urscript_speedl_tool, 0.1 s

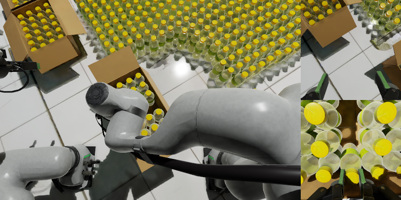R -155 746 135, 2 100 -1, 48 -2 -88, 30. L -488 527 295, 0 88 48, 100 0 0, 91. Camera 929, -4 96 28, 100 4 0

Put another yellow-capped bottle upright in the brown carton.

speedl(in_tool([-0.002, 0.000, 0.006, 0.00, 0.00, 0.00]), a=5) # right
rq_move(255) # right
speedl(in_tool([0.000, 0.000, 0.000, 0.00, 0.00, 0.00]), a=5) # left
rq_move(0) # left
